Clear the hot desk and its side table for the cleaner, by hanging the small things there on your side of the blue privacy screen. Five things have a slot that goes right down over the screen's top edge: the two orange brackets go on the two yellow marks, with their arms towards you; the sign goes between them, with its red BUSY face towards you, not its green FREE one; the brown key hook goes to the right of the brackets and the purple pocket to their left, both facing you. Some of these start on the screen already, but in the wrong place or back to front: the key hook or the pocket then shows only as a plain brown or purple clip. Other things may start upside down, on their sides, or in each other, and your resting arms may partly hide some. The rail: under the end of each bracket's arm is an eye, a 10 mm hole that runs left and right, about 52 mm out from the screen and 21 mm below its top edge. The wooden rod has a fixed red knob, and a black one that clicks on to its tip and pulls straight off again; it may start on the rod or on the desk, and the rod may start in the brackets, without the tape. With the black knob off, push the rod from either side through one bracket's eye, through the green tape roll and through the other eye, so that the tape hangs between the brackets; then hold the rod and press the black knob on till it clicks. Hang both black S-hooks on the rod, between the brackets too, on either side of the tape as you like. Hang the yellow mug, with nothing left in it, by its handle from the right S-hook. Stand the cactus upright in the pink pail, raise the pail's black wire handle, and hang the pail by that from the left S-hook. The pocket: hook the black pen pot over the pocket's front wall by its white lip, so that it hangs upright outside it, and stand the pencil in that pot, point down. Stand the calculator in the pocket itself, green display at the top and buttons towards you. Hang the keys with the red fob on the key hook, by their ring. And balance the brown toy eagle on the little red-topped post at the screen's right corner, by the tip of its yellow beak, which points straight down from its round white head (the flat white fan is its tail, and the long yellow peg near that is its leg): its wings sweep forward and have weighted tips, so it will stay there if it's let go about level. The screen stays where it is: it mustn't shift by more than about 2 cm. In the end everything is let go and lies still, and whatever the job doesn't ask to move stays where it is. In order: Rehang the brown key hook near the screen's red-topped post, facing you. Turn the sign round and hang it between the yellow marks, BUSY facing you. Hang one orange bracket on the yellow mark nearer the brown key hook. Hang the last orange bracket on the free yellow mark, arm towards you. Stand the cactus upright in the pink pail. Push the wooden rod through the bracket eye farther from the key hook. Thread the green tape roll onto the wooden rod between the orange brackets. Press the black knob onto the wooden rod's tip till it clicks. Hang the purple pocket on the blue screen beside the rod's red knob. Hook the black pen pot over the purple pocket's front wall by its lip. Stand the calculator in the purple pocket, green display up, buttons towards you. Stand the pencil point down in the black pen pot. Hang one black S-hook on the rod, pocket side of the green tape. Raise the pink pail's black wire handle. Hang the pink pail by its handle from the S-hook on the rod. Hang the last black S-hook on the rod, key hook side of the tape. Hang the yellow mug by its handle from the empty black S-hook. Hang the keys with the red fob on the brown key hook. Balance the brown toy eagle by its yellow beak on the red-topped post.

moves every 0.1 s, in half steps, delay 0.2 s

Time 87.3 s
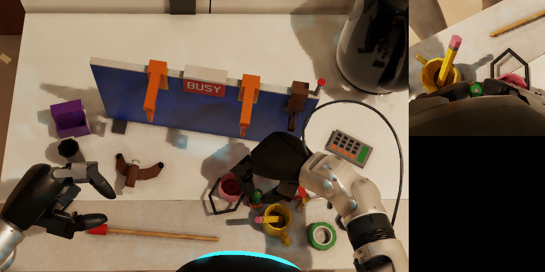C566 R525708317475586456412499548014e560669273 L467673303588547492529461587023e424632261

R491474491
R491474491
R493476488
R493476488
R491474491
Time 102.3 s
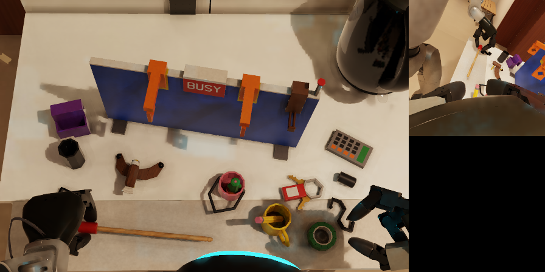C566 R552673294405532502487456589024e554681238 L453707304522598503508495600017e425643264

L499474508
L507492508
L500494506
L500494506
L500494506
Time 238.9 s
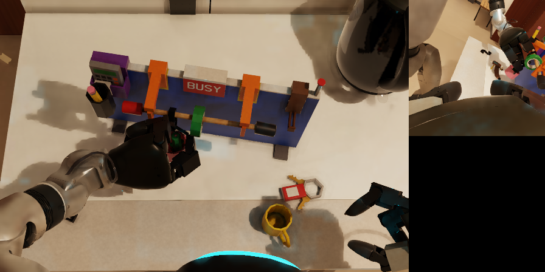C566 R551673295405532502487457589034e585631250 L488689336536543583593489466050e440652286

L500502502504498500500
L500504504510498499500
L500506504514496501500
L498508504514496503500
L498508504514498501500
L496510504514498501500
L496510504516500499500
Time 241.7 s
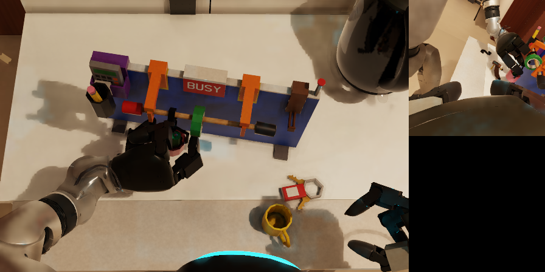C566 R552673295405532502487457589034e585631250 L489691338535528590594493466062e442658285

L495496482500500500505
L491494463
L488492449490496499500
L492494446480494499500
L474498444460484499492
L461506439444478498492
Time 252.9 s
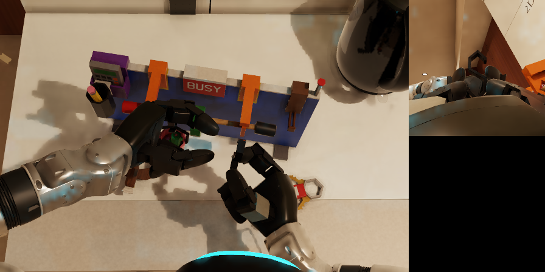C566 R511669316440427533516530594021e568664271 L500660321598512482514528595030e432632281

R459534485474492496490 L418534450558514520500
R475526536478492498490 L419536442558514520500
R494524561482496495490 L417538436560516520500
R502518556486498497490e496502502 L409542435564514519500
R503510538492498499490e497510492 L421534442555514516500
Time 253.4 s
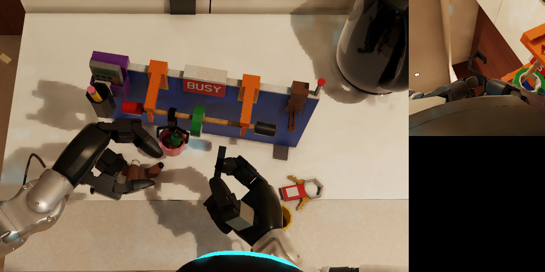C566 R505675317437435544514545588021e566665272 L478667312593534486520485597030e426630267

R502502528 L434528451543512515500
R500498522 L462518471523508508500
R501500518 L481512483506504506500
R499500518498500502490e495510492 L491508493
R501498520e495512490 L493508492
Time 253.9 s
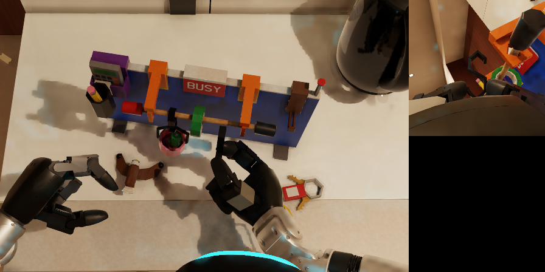C566 R506678323437438546514549586021e565666273 L467672304589546492529459586030e425631264

R501498520498498500490 L494510494
R501494520 L494510494
R499496512 L494508496
R499496508e498506494 L496506496
R498494504e498506494 L498502498
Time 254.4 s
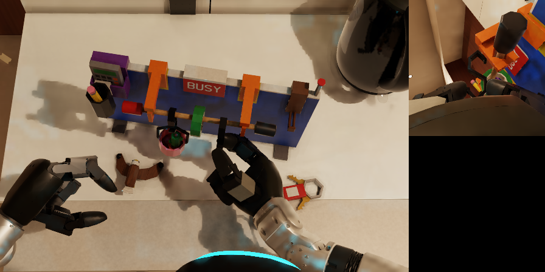C566 R506678327437439547514551585021e564667272 L466672304588546492529460587030e425631264

R498492502
R498494500
R498494500
R500496500
hold
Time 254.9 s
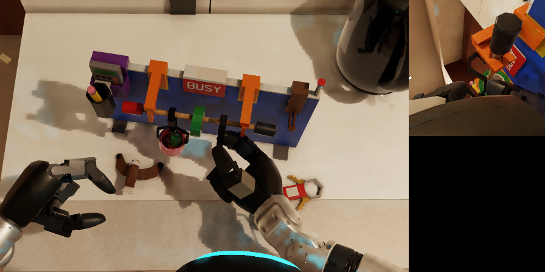C566 R506678327437438547514551585021e564668271 L466673304588546492529460587030e425631264

hold
hold
hold
R498500500504500500490
R496500502508500499490
R499506510506500498490
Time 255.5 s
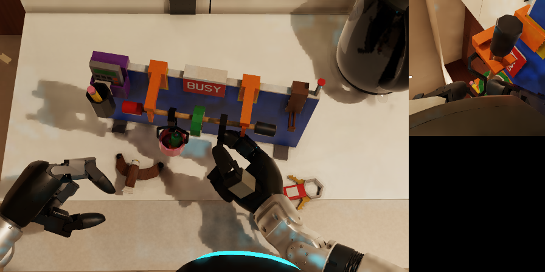C566 R506678327437438547514550585021e564668271 L466673304588547492529460587030e425631264

R503514516
R503518518e485516491
R503518518e483520489
R505510514
R505512510
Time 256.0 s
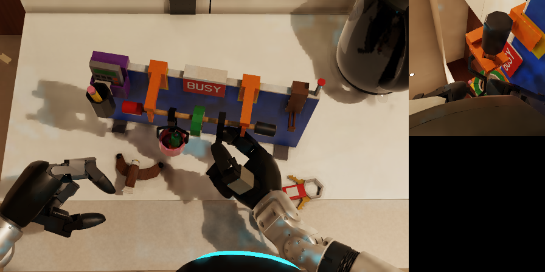C566 R506680329436437545513548587021e562669271 L466673304588547492529460587030e425631264

R502516504
R500518502
R500520498e489516487
R500520494e489518483
R502518494
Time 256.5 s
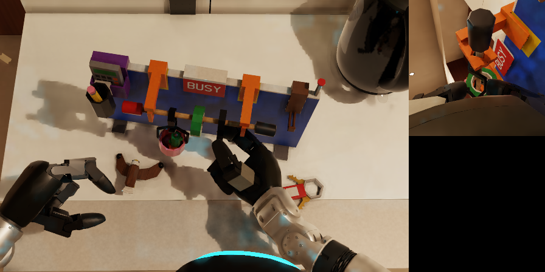C566 R506682331436437544514547587021e560671270 L466673304588547492529460587030e425631264

R500508496
R498506498
R498506498
R498506498
R500506498
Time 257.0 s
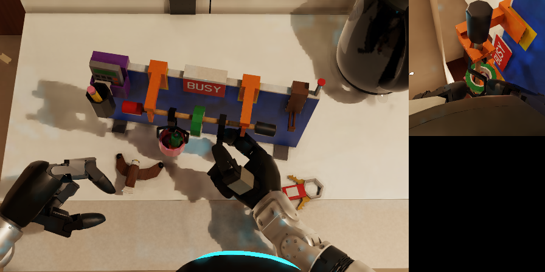C566 R506683330436437544514547587021e559673268 L466673304588547492529460587030e425631264

R498504498
R498504498
R500504498
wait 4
R500500500500502500521
R500500500500502502521
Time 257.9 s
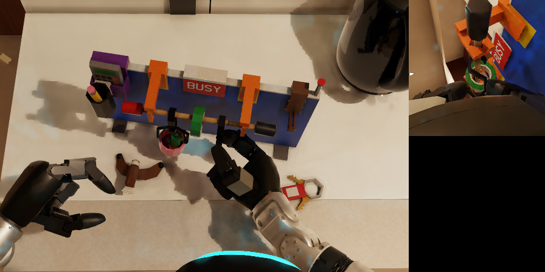C566 R506684330436437544514547587021e558673268 L466673304588547492529460587030e425631264

R500500500500502502514
R500498500500500500511
R500498500500500500508
R500498500500500500507
R498498500500498500506
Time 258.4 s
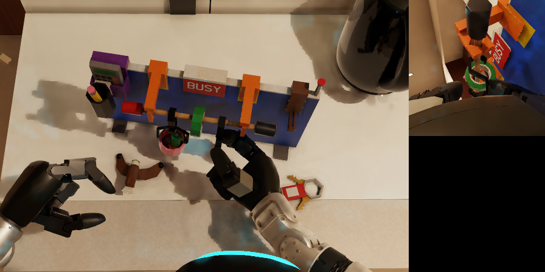C566 R507684330436438545515548587031e558673268 L466673304588547492529460587030e425631264

R498498500500498500505
R515488489500500500505 L530506478491510513512
R532478478500500502505 L561512457482522527512
R551462458510506497500 L589510455480526532515
R556446442520510495500 L604506464482524527514
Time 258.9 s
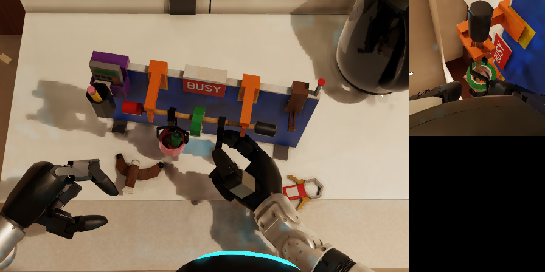C566 R509683328436438545515548587032e562672265 L470673301584552486536467587032e425630264

R563430425533516486500 L603502478486518521516
R570422421539518479500 L595502487489514519514
R574418410546516473500 L588508495491510515515
R579420406548516468500 L582510500493508515513
R589428403553512452496 L587518506493508515513
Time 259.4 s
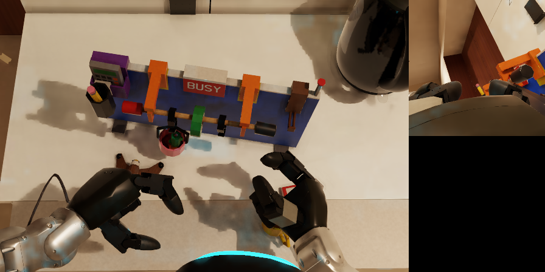C566 R525673312432439542530529591032e575663252 L491674296571563468553482583044e428631269

R591432403556506442500 L591526513493506517511
R580452420555496430500 L600550527495506518509
R567472435550488424500 L603568540496504520507
R551506464540484417500 L598586551497504516506
R541530481530480414500 L579600562501498516506e599574535
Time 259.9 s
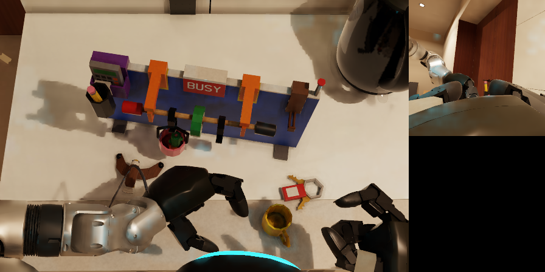C566 R544663295413460528537485592032e584645240 L511680297562567459561492579051e438643286

R528544500520478418500 L561600562503500510506e581568512
R523552508510478421500 L546592559506500506506
R515548515503482432500 L534566548508502501505
R515546517500486440500 L523552534506502500505
R513530511499492462500 L515524519504502498505
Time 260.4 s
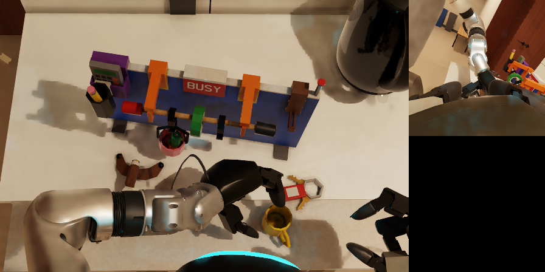C566 R550669293401516507499454589032e585636242 L527704308555571456562501579052e457658293

R513518507499498480500 L513506509504504498505
R512510503497502490500 L510494501504504498505
R512506503499502492500 L512490497504504498505
R512504503500502494500 L514488497504504496505
R510504503500502494500 L514490497504504496505
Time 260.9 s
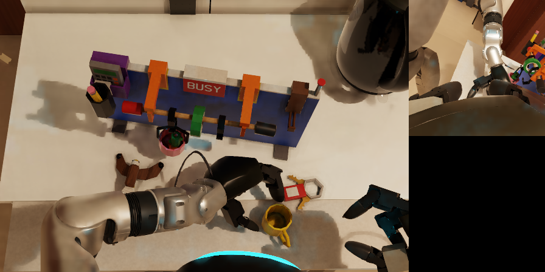C566 R550673294404529502488456589032e585635243 L527708311555572457561501579053e461661293

R508502501 L510490501504502498505
R504500502 L506492502502502498505
L504494502502500498505
L502498502500500498505
L502498500500500500505
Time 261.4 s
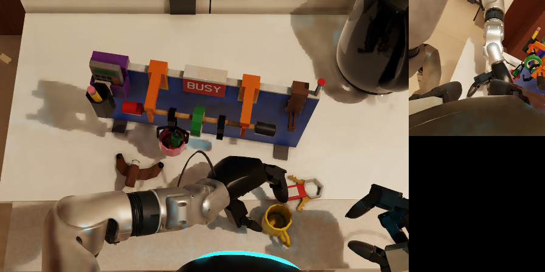C566 R551673294405532502487456589032e585635243 L528707311555572457563499578053e462661293

L502498500500500500505
L500500500500500500505
L500500500500500500505
L500500500500500500505
L510514493
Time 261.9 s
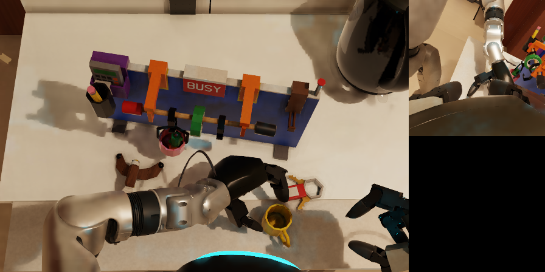C566 R552673294405532502488456589032e585634243 L529707311555572457563499578053e462661293

L517528485
L515536487
L509536487
L501526492502500502475
L498516494500502502475
L498508494500502500483
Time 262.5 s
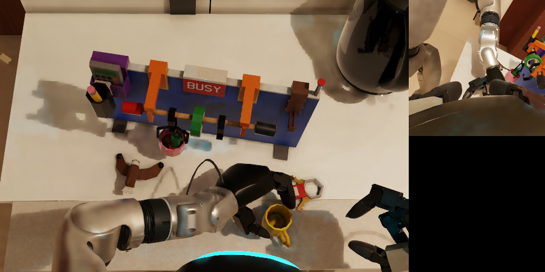C566 R552673294405532502488456589032e585634243 L532711309556572458562498578051e465664291

L496508496500500502492
L496508494498502502492
L496508494498502502492
L496492494494496498490
L496476494488492495490
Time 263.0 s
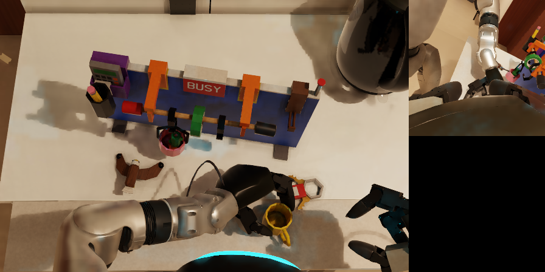C566 R552673294405532502488456589032e585634243 L532712309556571458563497578042e465665291

L494464496475482486490
L498458502466472474490
L490458507459464467490
L485458509455462463490
L477452514453458459490
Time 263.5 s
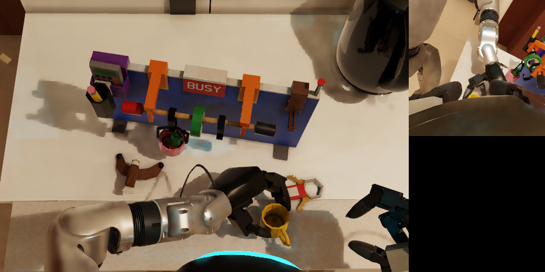C566 R552673294405532502488456589032e585634243 L530708308568558455552506585042e460665289

L471450516451456458490
L461448519446454454490
L454448524444450452490
L448450530440448450490
L448450532440448446490
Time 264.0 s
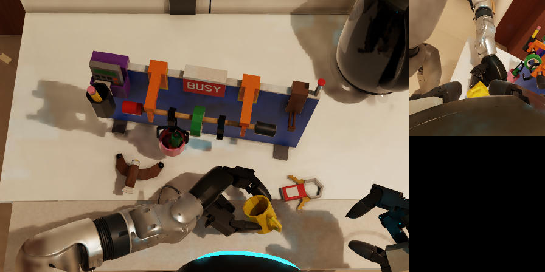C566 R552673294405532502488456589032e585634243 L521702310593520468525531592042e451668281

L449456538440446446490e472514452
L449458540440446448490e480514453
L457464541442450452490
L463470539447454456490
L475478536453460461490
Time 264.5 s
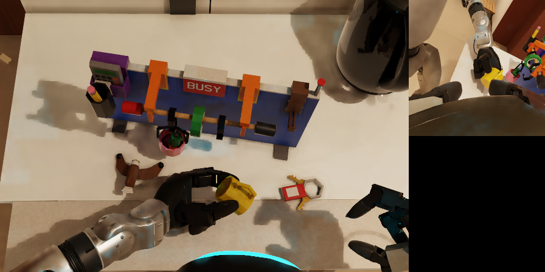C566 R552673294405532502488456589032e585634243 L510695316598480509506565576042e445671272

L482484531457464463490
L492488529461468467490
L492494529464468471490e530528478
L494494521477480482490e525522482
L493492511489490491490
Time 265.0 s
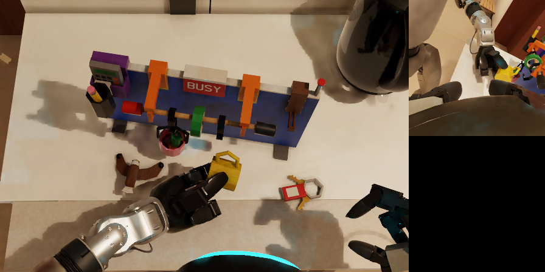C566 R552673294405532503488456589032e585634243 L507693323584466543506584554042e446674268

L492496505
hold
L502496498
L502496498
L502496498
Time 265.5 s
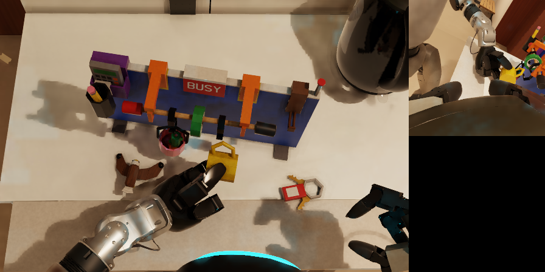C566 R552673294405532503488456589032e585634243 L507693324581466548506586550042e449676267

L500496498
hold
hold
hold
hold
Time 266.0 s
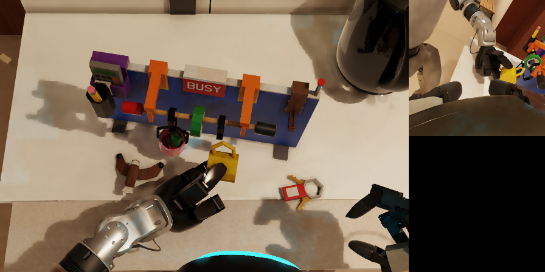C566 R552673294405532503488456589032e585634243 L507692324580465548508586550042e449676266

L496504504
L490506507498498502490
L489508511496496504490
L491504511e514510493
L495502508e515510491
L494502504
L494502504
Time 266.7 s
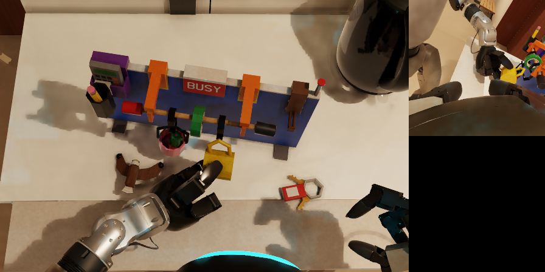C566 R552673294405532503488456589032e585634243 L506692325579466550508588548042e449676266

hold
hold
hold
hold
hold
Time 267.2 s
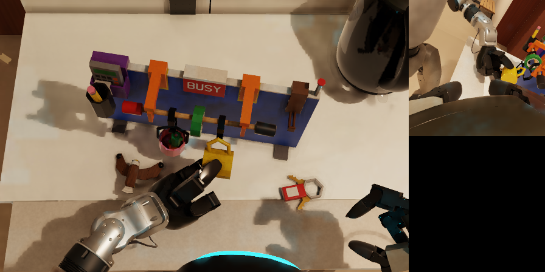C566 R552673294405532503488456589032e585634243 L505693325580467550506587548042e450677266

hold
L500502502498500502490
L500504502496498504490
L503504508
L503500514e520508503
L501502518e524510504
